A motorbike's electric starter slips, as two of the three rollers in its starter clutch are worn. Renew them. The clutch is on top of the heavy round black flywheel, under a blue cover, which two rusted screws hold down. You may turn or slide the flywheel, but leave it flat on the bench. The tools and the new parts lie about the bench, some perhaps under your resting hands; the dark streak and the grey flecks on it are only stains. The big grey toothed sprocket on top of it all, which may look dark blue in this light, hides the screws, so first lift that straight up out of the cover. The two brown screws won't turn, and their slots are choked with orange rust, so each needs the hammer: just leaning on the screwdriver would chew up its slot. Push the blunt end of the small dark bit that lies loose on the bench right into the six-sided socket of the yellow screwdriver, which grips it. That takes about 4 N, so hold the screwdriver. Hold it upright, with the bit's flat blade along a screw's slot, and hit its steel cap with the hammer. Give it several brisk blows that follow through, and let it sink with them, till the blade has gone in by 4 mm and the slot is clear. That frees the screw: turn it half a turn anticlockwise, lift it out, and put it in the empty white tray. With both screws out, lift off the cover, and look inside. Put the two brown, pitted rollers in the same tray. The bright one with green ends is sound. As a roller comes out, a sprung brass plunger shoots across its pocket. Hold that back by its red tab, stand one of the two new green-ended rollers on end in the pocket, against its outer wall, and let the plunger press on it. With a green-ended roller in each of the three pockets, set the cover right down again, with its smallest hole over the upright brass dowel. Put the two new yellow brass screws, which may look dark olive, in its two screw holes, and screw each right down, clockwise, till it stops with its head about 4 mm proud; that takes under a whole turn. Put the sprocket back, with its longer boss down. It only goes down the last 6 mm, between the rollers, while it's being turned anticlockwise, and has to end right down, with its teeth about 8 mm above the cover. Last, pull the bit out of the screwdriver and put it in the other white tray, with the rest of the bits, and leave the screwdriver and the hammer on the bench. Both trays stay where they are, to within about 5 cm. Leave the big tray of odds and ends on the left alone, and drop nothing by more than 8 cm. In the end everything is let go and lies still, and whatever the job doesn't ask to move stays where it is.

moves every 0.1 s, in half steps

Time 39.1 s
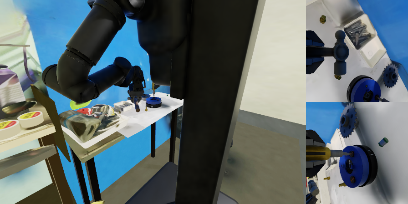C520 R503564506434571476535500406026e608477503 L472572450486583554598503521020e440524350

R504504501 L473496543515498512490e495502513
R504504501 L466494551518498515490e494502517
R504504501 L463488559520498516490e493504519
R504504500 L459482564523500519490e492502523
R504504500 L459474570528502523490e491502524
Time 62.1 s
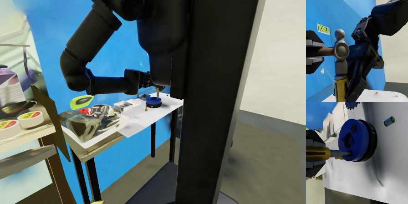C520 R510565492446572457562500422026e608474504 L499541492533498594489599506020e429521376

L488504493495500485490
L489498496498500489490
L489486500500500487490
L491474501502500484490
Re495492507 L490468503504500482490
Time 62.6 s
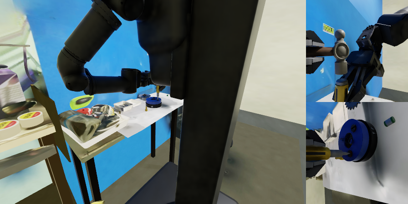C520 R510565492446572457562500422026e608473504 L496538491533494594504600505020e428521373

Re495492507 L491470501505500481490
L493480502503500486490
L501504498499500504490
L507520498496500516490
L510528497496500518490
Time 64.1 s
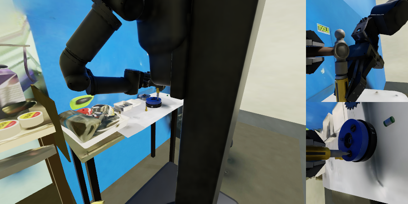C520 R510565492446572457562500422026e607473505 L499541491533499594490599505020e429521375

L488502493495500483490
L490496498498500489490
L491484501500500487490
L491472501504500482490
L490470503504500482490
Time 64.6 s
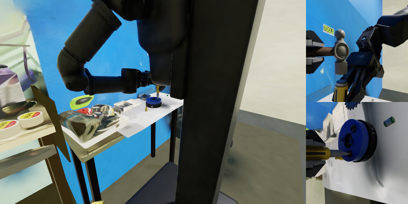C520 R510565492446572457562500422026e607473505 L497538491533495594503600505020e428521373

L490472503502500482490
L493478502502500488490
L501502498499500502490
L506522496497500514490
L508532496496500518490
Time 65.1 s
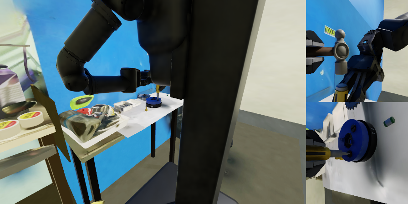C520 R510565492446572457562500422026e607473505 L496537491533493594506600505020e428521373

L510530497496500518490
L507520498497500514490
L507520498498500512490
L507526498496500516490
L510530497494500517490
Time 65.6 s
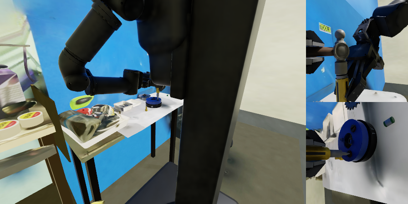C520 R510565492446572457562500422026e607473505 L498541491533498594491599505020e429521374

L508542495491500518490
L505548493490500516490
L496538492489500500490
R500500500 L490526492489500490490
L488514491490500486490
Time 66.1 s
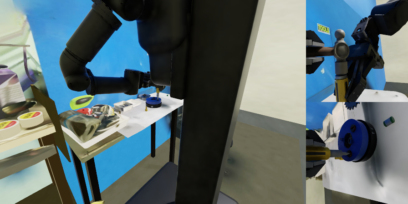C520 R510565492446572457562500422026e607473505 L499541491533498594491599505020e429521375

L488502493495500485490
L491496497498500489490
L491484501500500487490
L493472502504500482490
R500502500 L490470503504500482490
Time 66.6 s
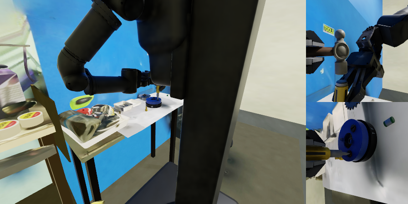C520 R510565492446572457562500422026e607473505 L497538491533495594502600505020e428521373

L490472503502500482490
L493478502502500488490
L501502498501500503490
L506522496497500514490
L508532496493500519490
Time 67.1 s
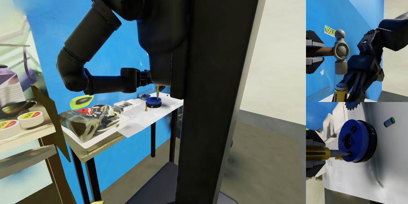C520 R510565492446572457562500422026e607473505 L496537491533493594506600505020e428521373

L510528497496500518490
L505520498498500512490
L507522498498500512490
L507526498496500516490
L510530497494500517490
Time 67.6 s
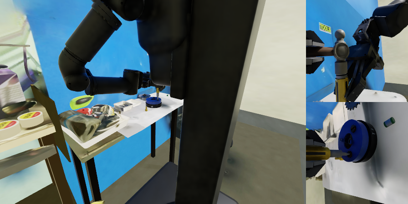C520 R510565492446572457562500422026e607473505 L498541491533498594491599505020e429521374

L508542495491500518490
L505548493490500516490
L496538492489500500490
L490526492489500490490
L488514491492500486490
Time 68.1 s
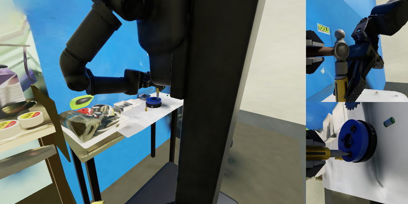C520 R510565492446572457562500422026e607473505 L499541491533498594490599505020e429521375

L488502493495500485490
L490496498496500488490
L491484501500500487490
R503502499 L491472501504500482490
L491470501504500482490
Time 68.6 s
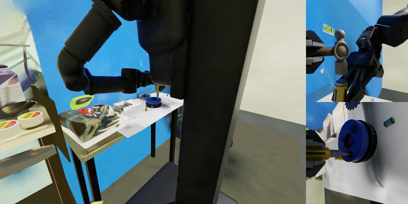C520 R510565492446572457562500422026e607473505 L497538491533494594504600505020e428521373

L490470503504500482490
L493478502502500488490
L500502500499500502490
L506522496497500514490
R503504499 L508532496496500518490
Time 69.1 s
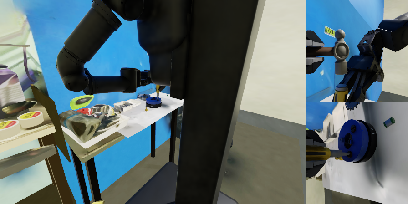C520 R510565492446572457562500422026e607472505 L496537491533494594504600505020e428521373

Re495494507 L510530497496500518490
L507520498495500513490
R504504500 L507520498496500511490
R504504501 L507524498496500516490
R504504501 L510530497496500518490
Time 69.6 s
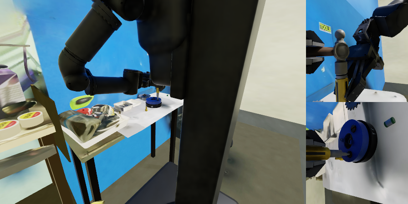C520 R510565492445572457562501422026e606472506 L498541491533499594491599505020e429521374

R503504499 L508542495493500519490
R503502499 L505548493490500516490
R503502499 L496538492489500500490
R503502499 L490526492489500490490
R502502501 L488514491490500486490
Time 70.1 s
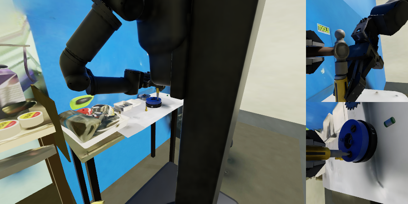C520 R510565492446572457562501422026e606472506 L499541491533498594489599506020e429521376

R502502501 L488502493495500485490
R504504501 L488496498498500489490
R504504501 L491486501500500487490
R504504500 L493478502503500486490
R503504499 L493478502503500486490
